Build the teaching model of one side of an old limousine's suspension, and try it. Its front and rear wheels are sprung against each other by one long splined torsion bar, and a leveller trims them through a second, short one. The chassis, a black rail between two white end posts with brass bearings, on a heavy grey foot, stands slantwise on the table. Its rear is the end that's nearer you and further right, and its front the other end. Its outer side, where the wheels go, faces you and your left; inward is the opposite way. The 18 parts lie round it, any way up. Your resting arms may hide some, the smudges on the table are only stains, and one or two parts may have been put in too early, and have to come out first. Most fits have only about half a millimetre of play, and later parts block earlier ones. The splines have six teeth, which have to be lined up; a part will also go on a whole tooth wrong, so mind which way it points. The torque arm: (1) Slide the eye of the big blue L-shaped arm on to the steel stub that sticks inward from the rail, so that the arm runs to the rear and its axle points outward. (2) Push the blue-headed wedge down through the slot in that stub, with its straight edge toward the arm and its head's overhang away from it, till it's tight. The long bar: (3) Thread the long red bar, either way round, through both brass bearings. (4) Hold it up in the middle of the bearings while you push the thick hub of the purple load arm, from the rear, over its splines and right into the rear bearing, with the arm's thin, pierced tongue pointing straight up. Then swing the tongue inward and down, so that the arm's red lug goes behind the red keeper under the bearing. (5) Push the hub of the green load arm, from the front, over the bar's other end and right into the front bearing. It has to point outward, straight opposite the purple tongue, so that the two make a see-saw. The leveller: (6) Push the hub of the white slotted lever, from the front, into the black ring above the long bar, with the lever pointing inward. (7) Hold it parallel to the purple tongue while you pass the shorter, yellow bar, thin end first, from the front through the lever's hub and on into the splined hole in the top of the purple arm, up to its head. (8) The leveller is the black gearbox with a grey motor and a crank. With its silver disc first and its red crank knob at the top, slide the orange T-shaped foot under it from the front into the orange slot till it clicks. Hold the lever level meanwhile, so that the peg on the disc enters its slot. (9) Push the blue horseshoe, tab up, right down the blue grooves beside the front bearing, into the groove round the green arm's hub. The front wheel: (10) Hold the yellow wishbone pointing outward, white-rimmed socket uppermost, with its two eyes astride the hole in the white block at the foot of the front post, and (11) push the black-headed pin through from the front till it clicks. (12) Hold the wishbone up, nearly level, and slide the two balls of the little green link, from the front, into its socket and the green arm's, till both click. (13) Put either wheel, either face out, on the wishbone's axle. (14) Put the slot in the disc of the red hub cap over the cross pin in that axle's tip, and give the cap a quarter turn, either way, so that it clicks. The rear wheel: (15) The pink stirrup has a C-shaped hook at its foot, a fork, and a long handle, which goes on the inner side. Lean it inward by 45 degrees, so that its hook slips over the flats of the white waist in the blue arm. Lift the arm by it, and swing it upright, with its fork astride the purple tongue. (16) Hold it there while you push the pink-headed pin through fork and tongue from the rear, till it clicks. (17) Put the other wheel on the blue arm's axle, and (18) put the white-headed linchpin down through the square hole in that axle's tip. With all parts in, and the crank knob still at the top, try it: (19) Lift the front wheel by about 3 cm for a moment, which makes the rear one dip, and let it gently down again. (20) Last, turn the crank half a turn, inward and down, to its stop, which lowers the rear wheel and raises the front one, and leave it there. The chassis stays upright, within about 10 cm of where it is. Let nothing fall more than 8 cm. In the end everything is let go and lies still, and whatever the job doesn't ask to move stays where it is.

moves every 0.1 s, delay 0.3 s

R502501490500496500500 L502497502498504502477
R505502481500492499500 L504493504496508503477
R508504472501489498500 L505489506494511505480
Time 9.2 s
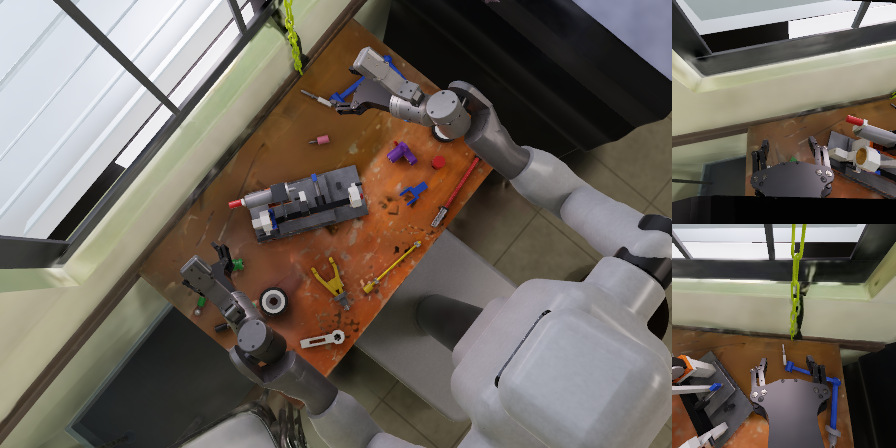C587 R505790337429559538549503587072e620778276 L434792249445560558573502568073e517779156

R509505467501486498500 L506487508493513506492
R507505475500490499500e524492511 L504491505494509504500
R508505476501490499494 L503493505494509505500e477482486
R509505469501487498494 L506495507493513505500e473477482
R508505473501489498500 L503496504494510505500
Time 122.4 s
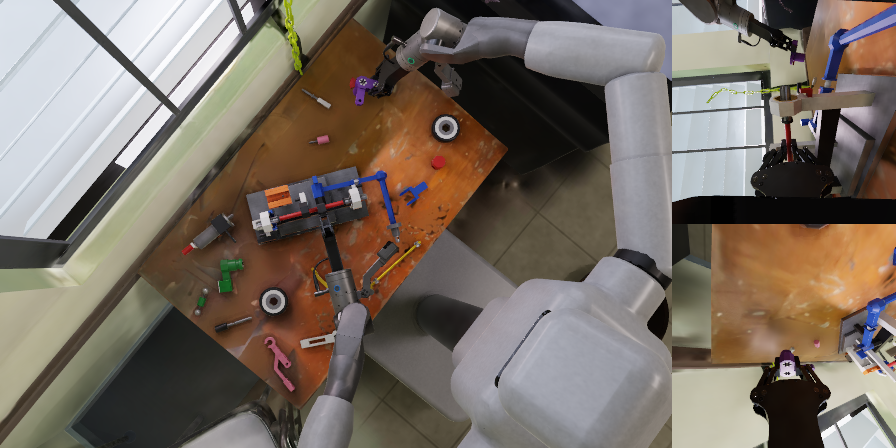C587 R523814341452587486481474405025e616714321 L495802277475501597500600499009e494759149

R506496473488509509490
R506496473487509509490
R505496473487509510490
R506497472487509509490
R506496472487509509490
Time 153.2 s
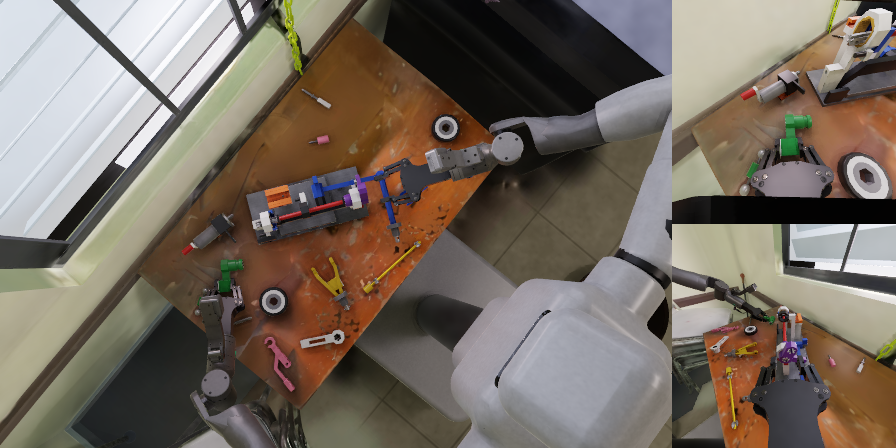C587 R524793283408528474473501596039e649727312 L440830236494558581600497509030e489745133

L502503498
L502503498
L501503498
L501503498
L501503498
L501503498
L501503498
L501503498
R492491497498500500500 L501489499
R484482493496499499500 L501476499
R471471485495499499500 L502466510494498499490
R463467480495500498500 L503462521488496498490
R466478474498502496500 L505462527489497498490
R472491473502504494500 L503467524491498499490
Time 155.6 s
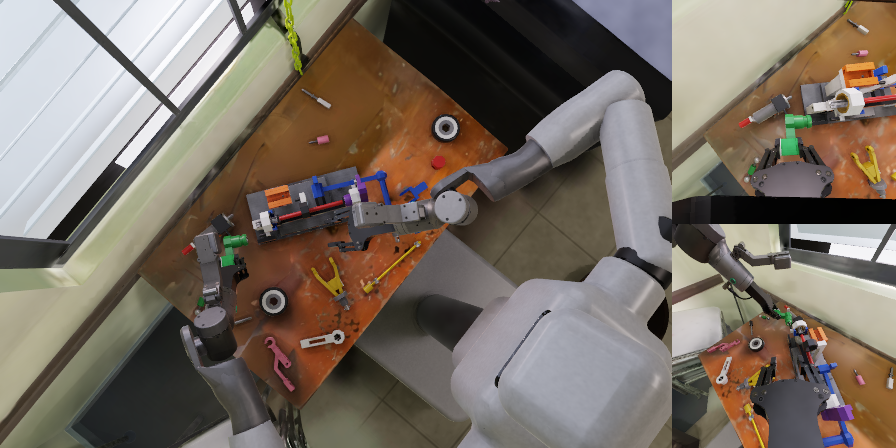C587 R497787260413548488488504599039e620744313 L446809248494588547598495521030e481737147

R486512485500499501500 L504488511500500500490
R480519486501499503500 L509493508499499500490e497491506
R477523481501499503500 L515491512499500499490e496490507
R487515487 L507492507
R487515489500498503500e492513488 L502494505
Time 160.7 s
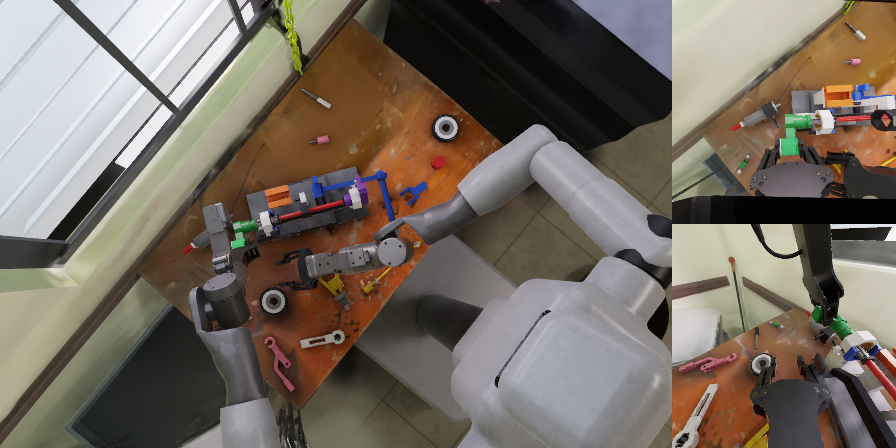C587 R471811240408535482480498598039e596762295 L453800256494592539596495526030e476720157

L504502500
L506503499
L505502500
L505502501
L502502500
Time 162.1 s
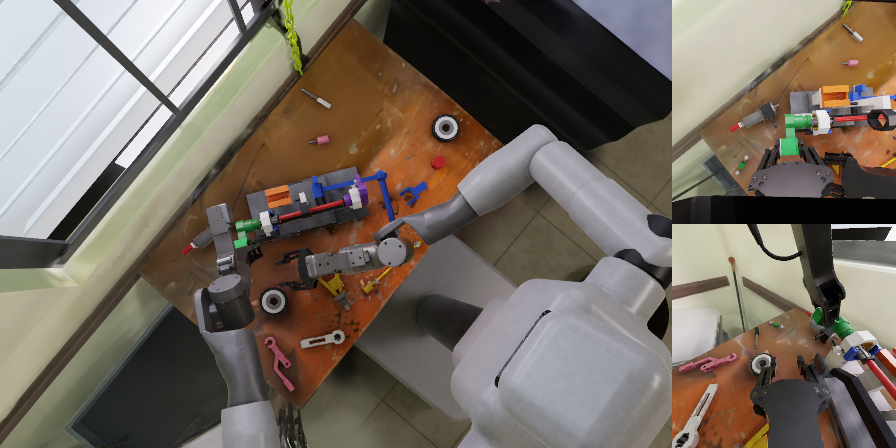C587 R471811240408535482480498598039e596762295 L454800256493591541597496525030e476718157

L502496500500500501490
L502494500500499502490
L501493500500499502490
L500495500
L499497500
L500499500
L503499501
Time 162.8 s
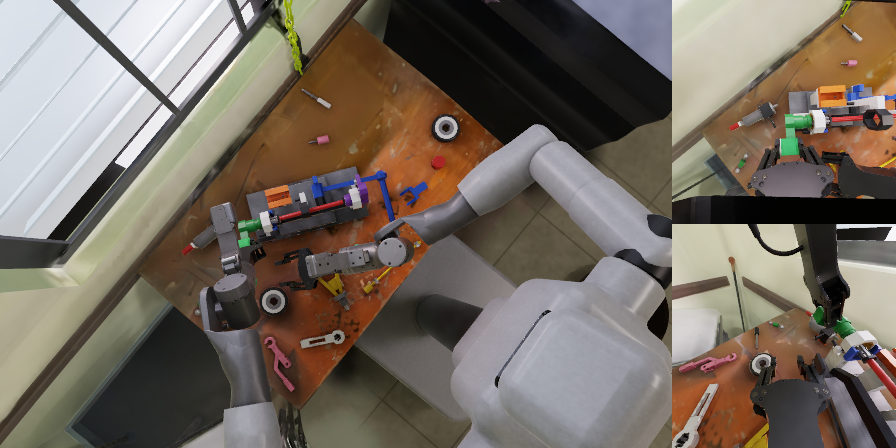C587 R471811240408535482480498598039e596762295 L455799256491591541597498526030e476717156

L505499501e500492501
L505499501e500491502
L503499501
hold
hold
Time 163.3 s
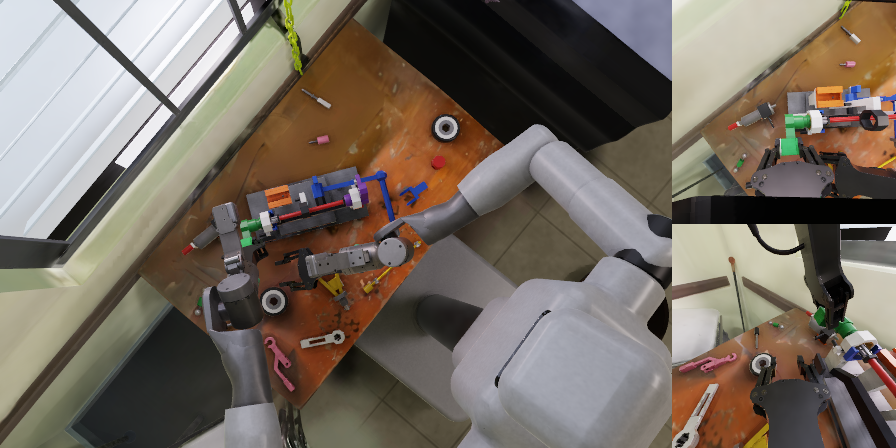C587 R471811240408535482480498598039e596762295 L457799257491591541596498526030e476716156

hold
L501500501
L504501502
L506500502
L507500502
L507501502
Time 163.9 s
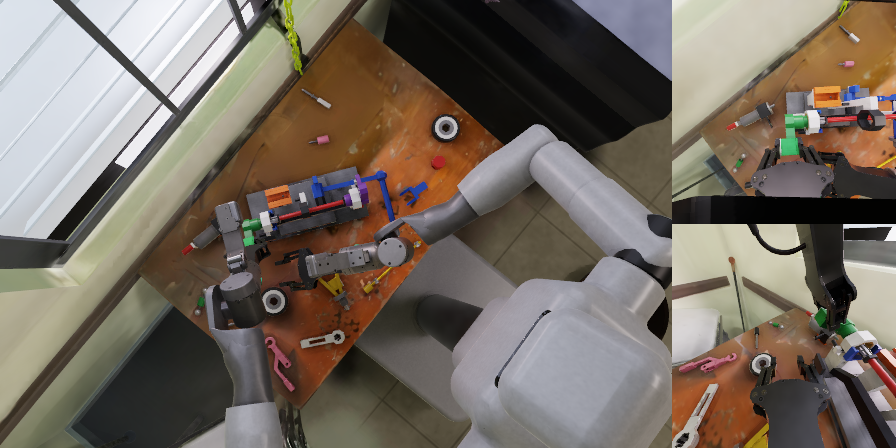C587 R471811240408535482480498598039e596762295 L458799257490591540596499526030e476715157

L506501502
L504500501
L503500501e500495501
Le500495501
hold
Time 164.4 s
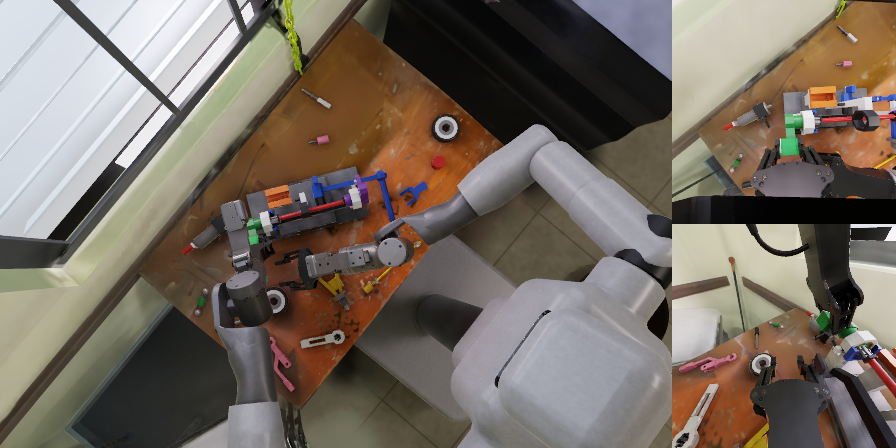C587 R471811240408535482480498598039e596762295 L460799257490591540597499526030e476715157

L503501501502501500490
L504502502503501501490
L505502502503500500490
L507502502
L508501502500501499490
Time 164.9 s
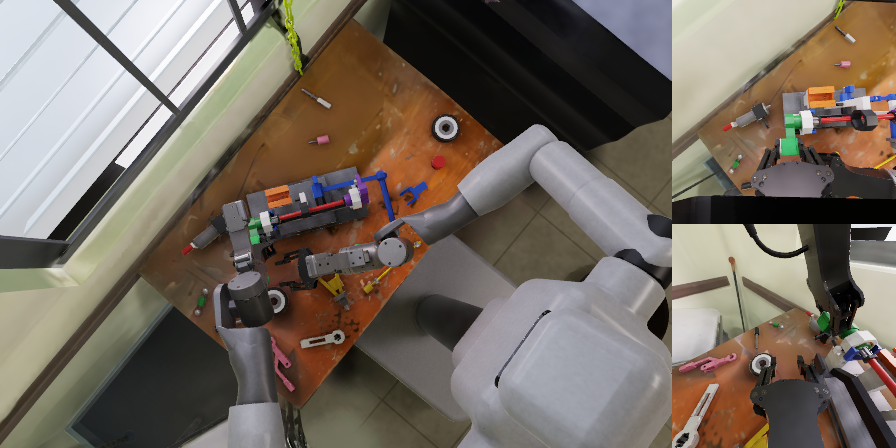C587 R471811240408535482480498598039e596762295 L460799258490590542597499526030e476714157

L508501502498501499490
L506500501496500498490
L505499501495500498490
L503499501496501499490
L502499501
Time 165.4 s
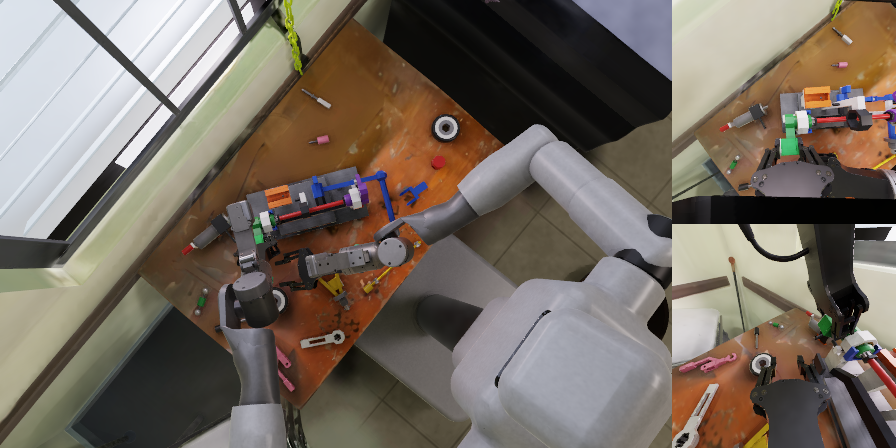C587 R471811240408535482480498598039e596762295 L463799258491591541597498526030e476715157

L502500501502500500490
L502502501504500500490e500497494
L502502501e500497496
L502501501
L502501501
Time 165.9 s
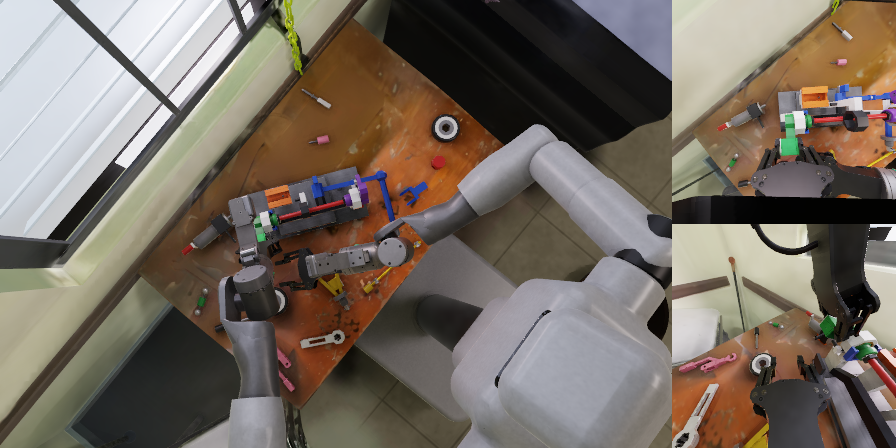C587 R471811240408535482480498598039e596762295 L463799258491591540597498525030e476714159

L502501501
L502501501
L502500501
L502501501
L502501501
L502501501
L502501501
L502501501
L502501501
L502500501
R507502493500500497500 L501501500504500501490
R515504485501499493500 L501502499508500503490
R522505478502499489500 L501503499509499502490
R525505476502499488500 L500503499508499502490
R520502479501499491500 L500502499506499501490
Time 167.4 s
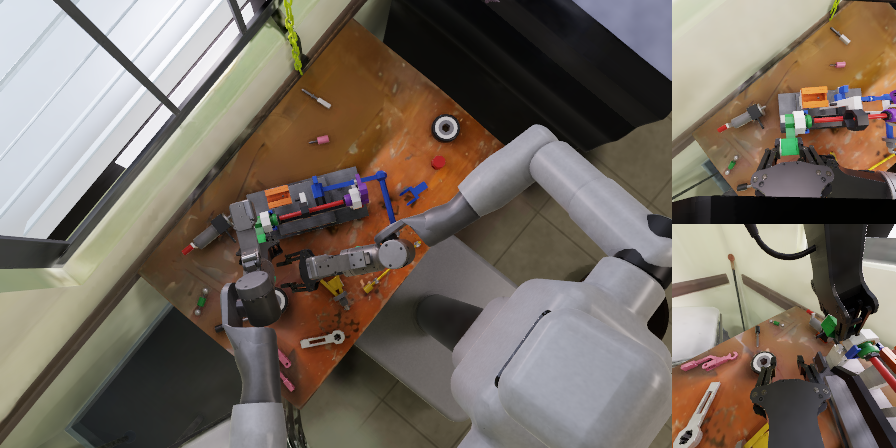C587 R474813237410539482479498598039e596762295 L463799258489588545597499525030e476714156

R520503478501499490500 L500502499506500501490
R524505476502499488500 L500502500507500502490
R521502476501499490500e501510489 L500502499507499501490
R521503477501499490500e501512486 L500502499507500501490
R524505475501500488500 L500502500507500502490
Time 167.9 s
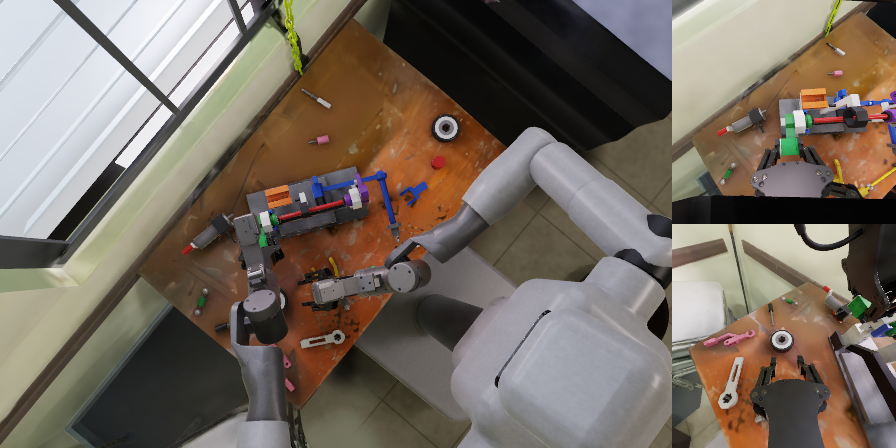C587 R486816226421559484478498598039e595763293 L463800258486582556597499525030e477717149

R521502476501499490500 L500502500506500502490
R521502476501499490505 L500502500507500502490
R524504476502499488505 L500502500508500501490
R521503476501499490500 L500502500507499501490
R519503478501499491500 L500502500507499502490
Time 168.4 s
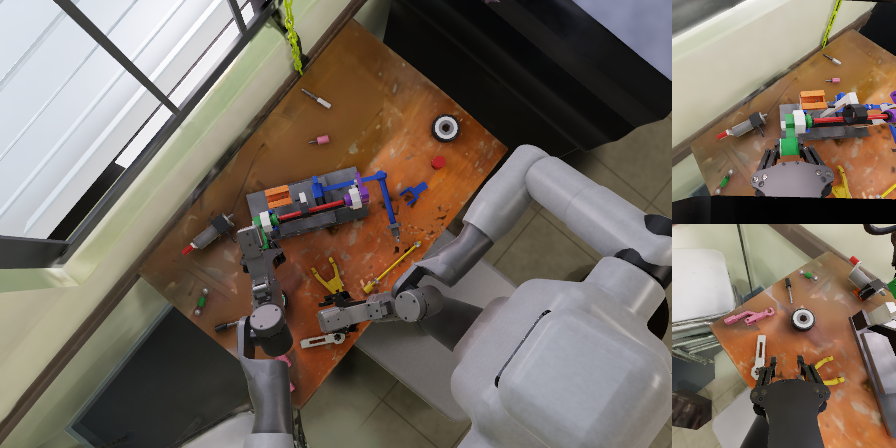C587 R498819216434574486477499597041e594768286 L463801258484574565597499525030e478719143

R520504479501499490500 L500502500508500502490
R513502485500500493500e500508482 L500502500506500501490
R504500494e500504492 L500502500507500502490
L500503500509500503490
L500502500506500501515
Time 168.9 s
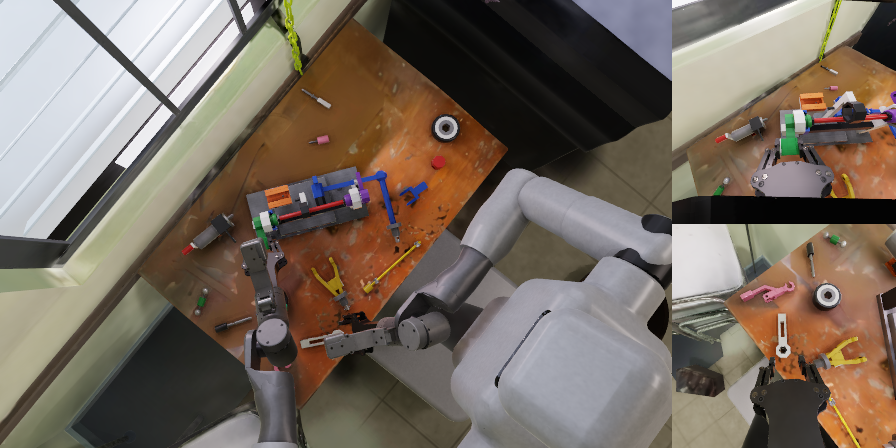C587 R508821205448584487476500597044e592772277 L464803258482565574597498525030e480722139

L500501500502500499515
L500500500500500500512
L499501498
L499501498
hold
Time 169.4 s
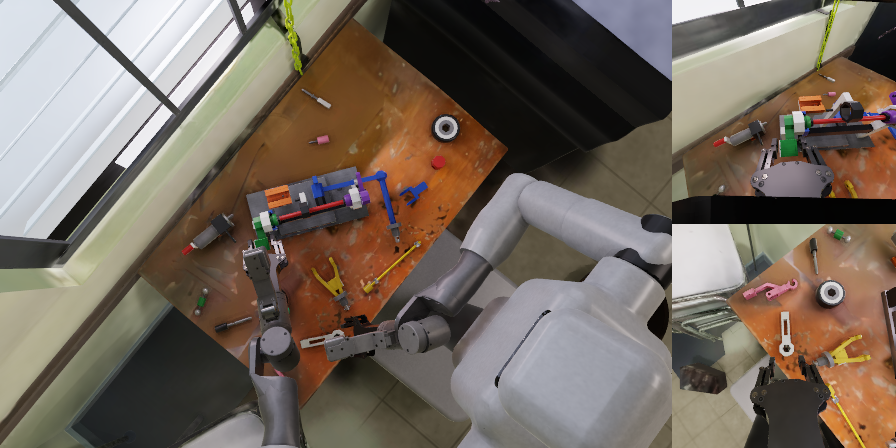C587 R508821205449585487476501597044e592773275 L464803258481558579597498525042e481723137

L499501499
L499501499
L499501499
L499501499
L499501499
L501496492
L502492488
L501492489
L502493492
Re495496505 L503495492
Re495495505 L502495493
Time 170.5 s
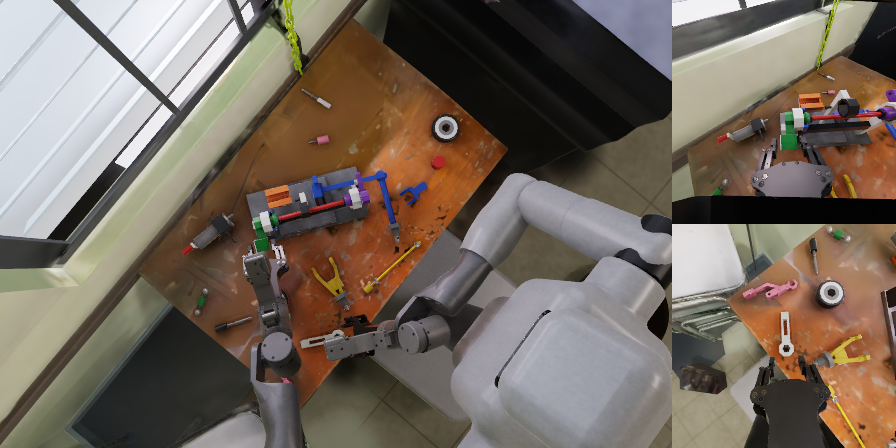C587 R508821205449585487476501597044e592773276 L464801255480558579597499525042e482722134

L502496493
R501502501 L502495494
R501502501 L502495494
L502496494
L501498496
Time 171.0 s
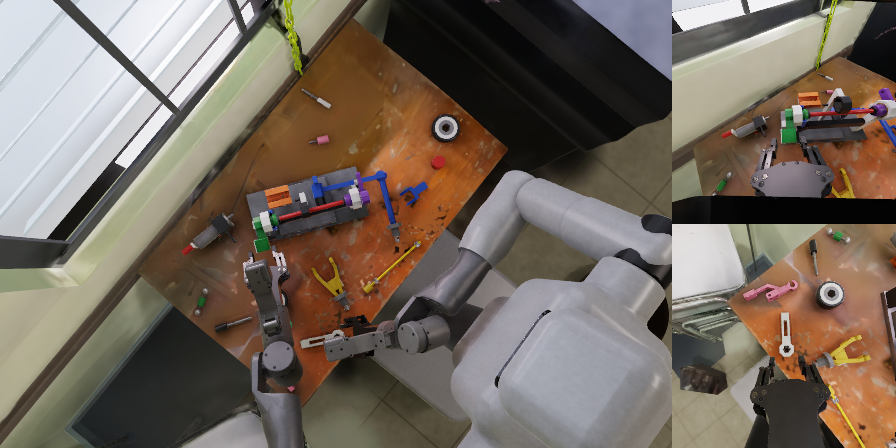C587 R508821205449585486476501597044e591772277 L465799251480558579597499525042e483721130

hold
hold
hold
hold
R496506499
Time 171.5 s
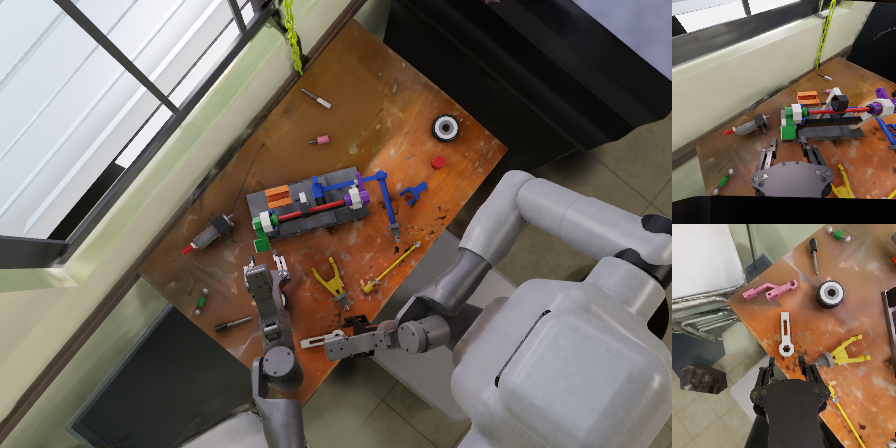C587 R508821205449585486476501597044e590772276 L465798250480558579597499525042e484720128

R492511499501500499500
R492511498
R494506498
R496505498
R496505498
R496506498
R496506498
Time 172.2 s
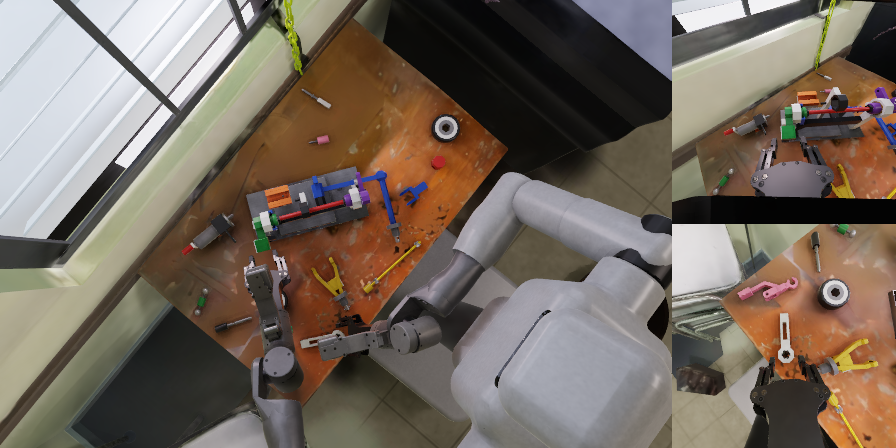C587 R505826205450585487476500597044e589771275 L465798250480558579597499525042e484720128

R496505498
R496504498
R498502499
hold
R500499499500500499460
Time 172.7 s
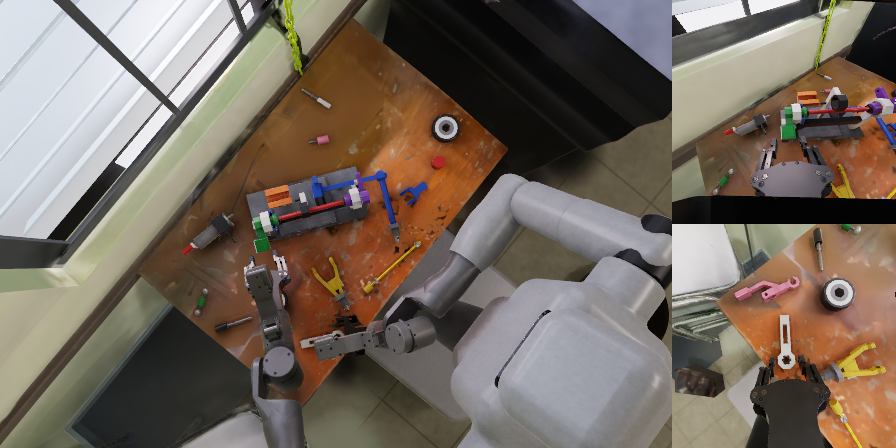C587 R503829204450585487476500597044e588771275 L465798250480558579597499525042e484720128

R499499499500500499460
R499499498500500500470
R500499499500500500472
R500499499500500500472
R500499498500500500472
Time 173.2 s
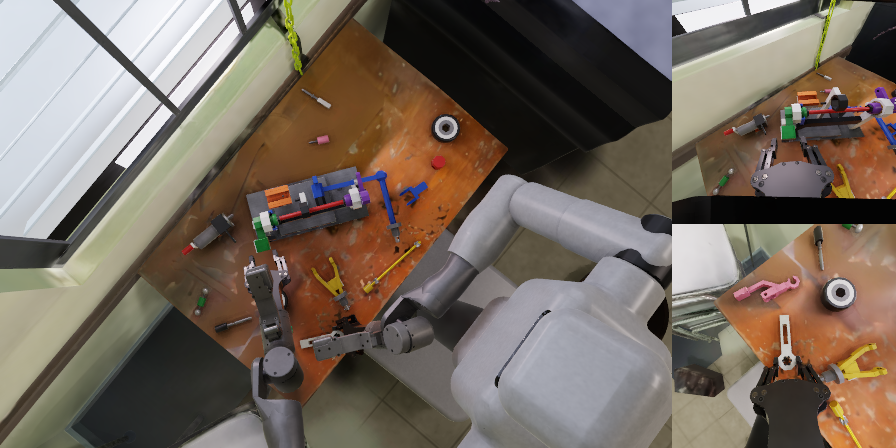C587 R503829204450586488476500597030e587771274 L465798250480558579597499525042e484720128

R500499498
R500499498
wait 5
R501486500
R501473501
R506468507501497499490
R512470514502495497490
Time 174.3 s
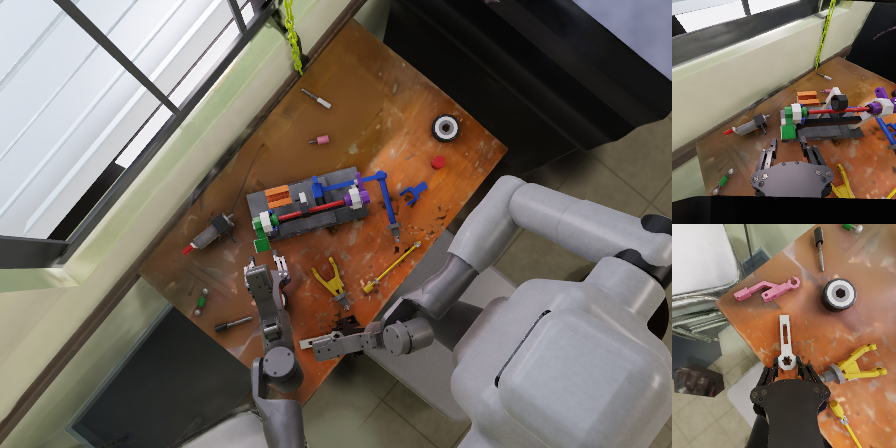C587 R504828204451586489476500597030e587771274 L465798250480558579597499525042e484720128

R513471519503496497490
R507482512502498499490e488482521
R507483512503497499490e484475527
R511478522506495498490
R513472523506494498490
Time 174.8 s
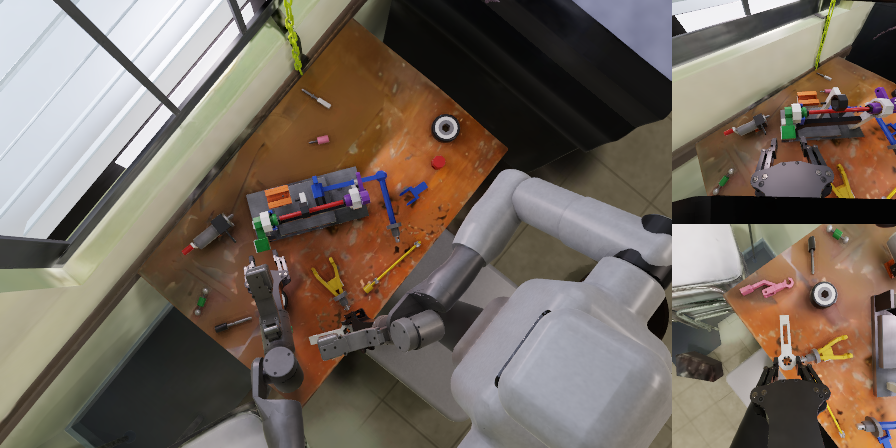C587 R509814209456589487471500596030e586766280 L465798250480558579597499525042e484720128

R506480519506496500490e476450531
R500481523508495501490
R505480526509493500490
R502475530511493501490e487446521
R497478532513493503490e488447516
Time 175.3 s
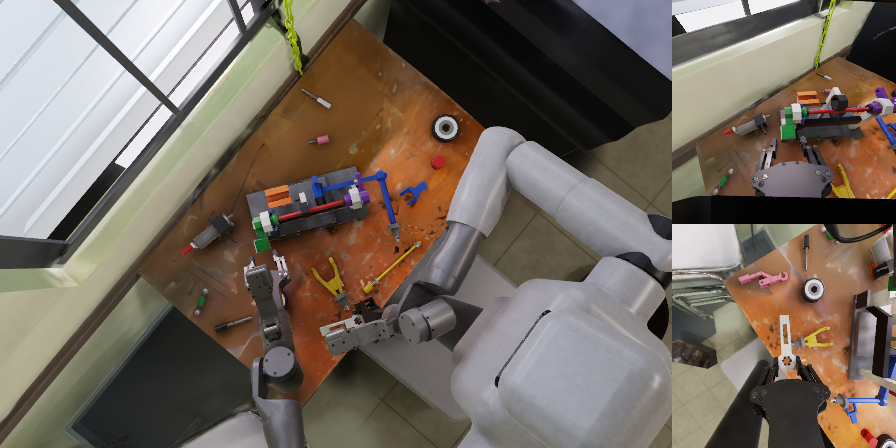C587 R515805218462592492462493592030e576746294 L465798250480558579597499525042e484720128

R489479535515493506490
R492488525511495503490
R491489523511495503490e495465504
R489487529514493505490e495458505
R489487524511494505490
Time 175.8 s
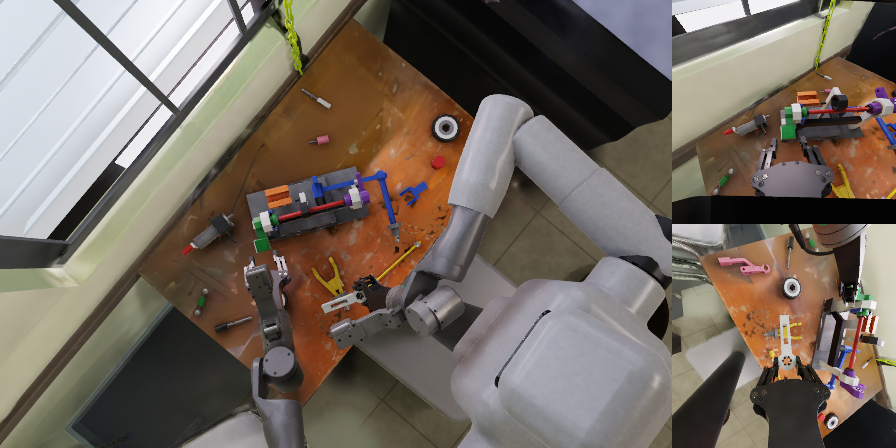C587 R514795232458591506453473584030e571726301 L465798250480558579597499525042e484720128

R491489523510494504490
R489487528513493505490e501468502
R492490521510496504490e498465499
R491487523511494505490
R490485527513490505490
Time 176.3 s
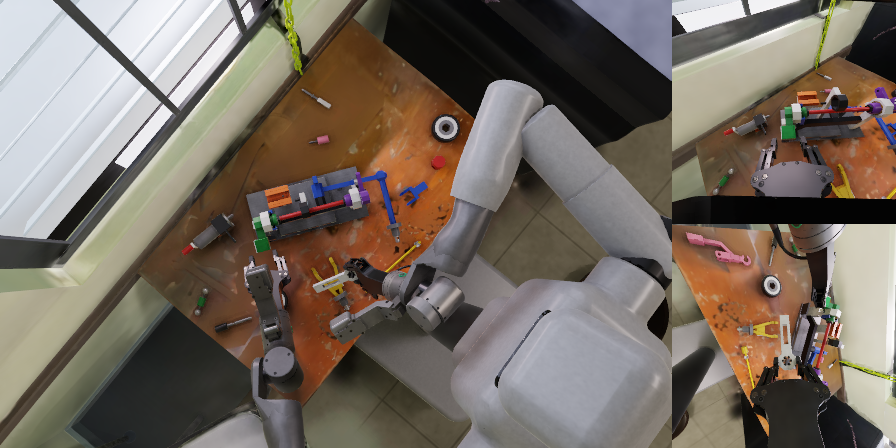C587 R509790244451585519446453570030e571713303 L465798250480558579597499525042e484720128

R494489521509494503490e505473501
R494488520508494503490e507468500
R490481528513489505490
R495488521508493503490
R497489519507493503490e512475502
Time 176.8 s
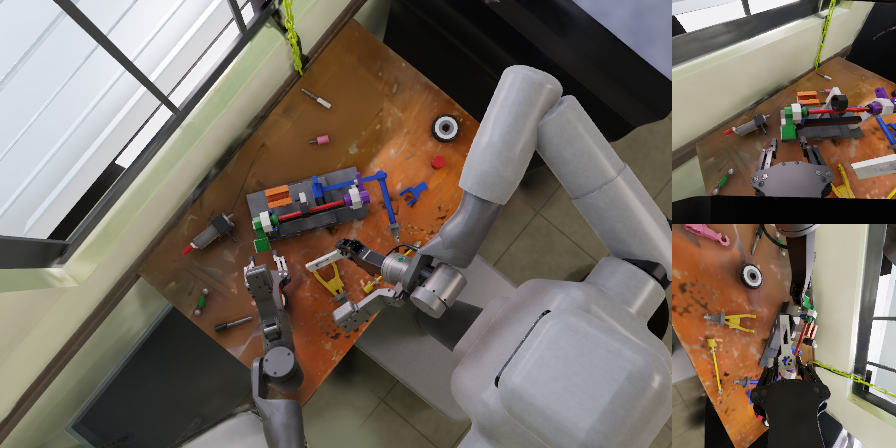C587 R504783255442577526442438553030e573700304 L465798250480558579597499525042e484720128

R493483524511488504490e517463500
R493478531513486504490 L502498504499504500500
R495479530511486504490 L503495507498508501500
R495481528511486503490e525459494 L501492511498512503500
R494482527512486502490e521462490 L502490513498515503500
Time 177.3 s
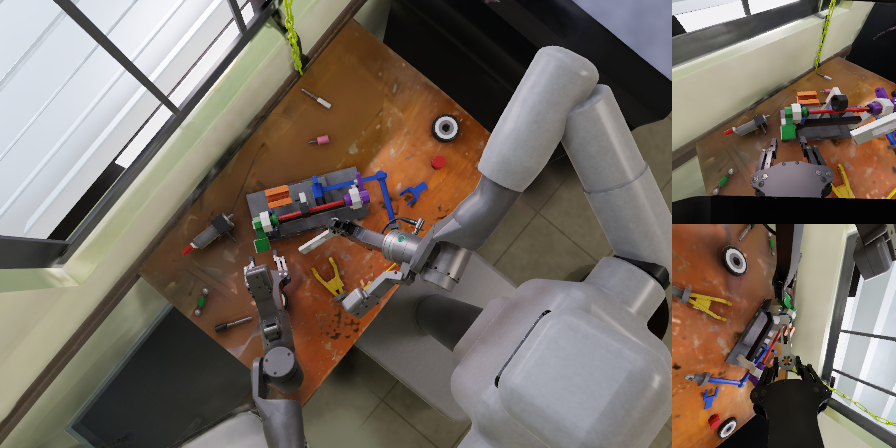C587 R500775267431567526439426527030e581686305 L466798250483559579597498523042e484720129

R491485525514487502490 L501489514497515503500
R491490523515489501490 L501488515497516504500
R488497518517490500490 L501487516497517504493
R486501515517491499490e489499493 L501488516497516504493
R485507510518493497490e482506493 L501488516497516504492
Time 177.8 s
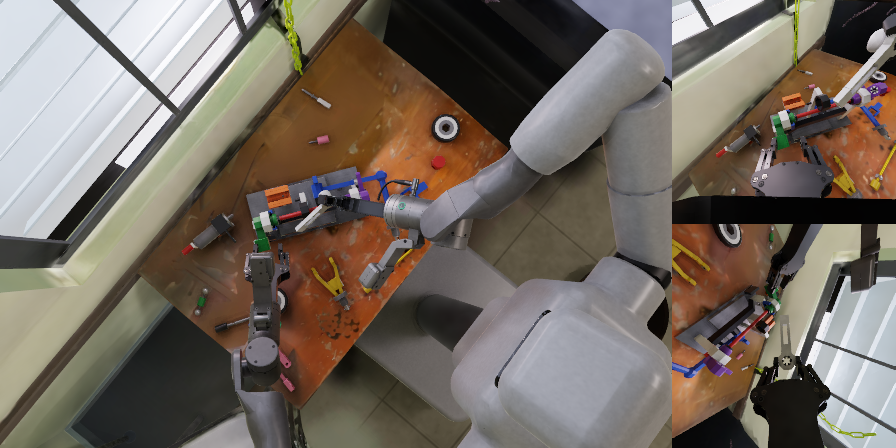C587 R496768278422559521439421494030e588672302 L469794256502563578600504495042e481717134

R484511508517496497490 L502489515496517503495
R483514502518495497490 L501489515496516503493
R483515504519495497490 L501489515497516504495e494498526
R485514503516495497490e476512485 L502490515497517504493e495499527
R487511503514496497490e482514491 L503489517498516503495
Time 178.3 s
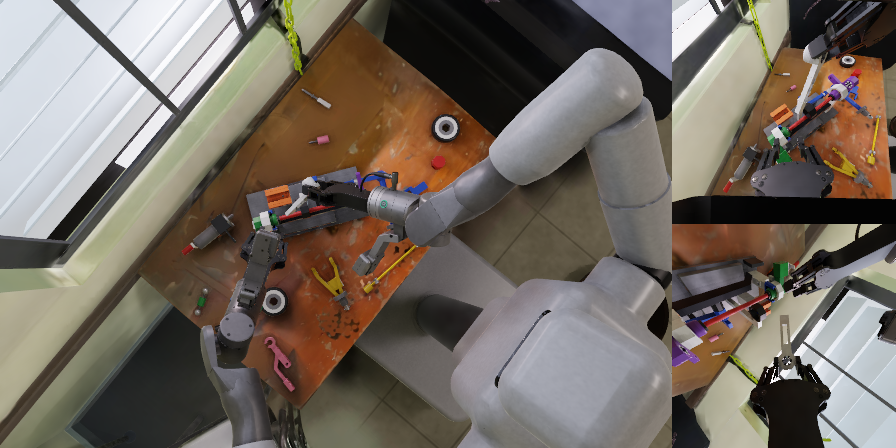C587 R488770284421554530438431462030e579671295 L471788263522569570593507464032e478713146

R494507502507499498490 L503489516497516503495
R498503500 L502489515497516503500
L500493511499509502500
Re504508512 L500495509499507502500
Re505509514 L502495507498509502500
